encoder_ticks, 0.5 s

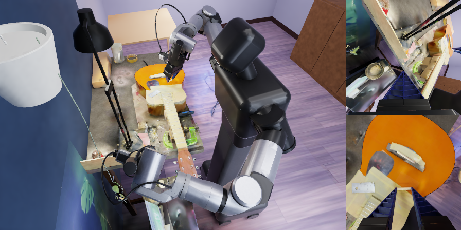R joints 36 -105 -61 -144 -94 92 21, 241 -370 151, 20 -32 -93, -83 -55 1, 42. L joints -71 64 -44 -78 115 78 88, 450 120 139, 5 -66 -75, -46 -68 57, 0. Camera 438 573 874, -15 -67 -73, -98 22 0
2462,856,1349,409,976,3099,2291,42,1241,2772,1547,1160,3357,2934,3045,0

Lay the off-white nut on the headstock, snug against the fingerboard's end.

2416,669,1293,444,855,2960,2062,37,1241,2772,1547,1160,3357,2934,3045,0
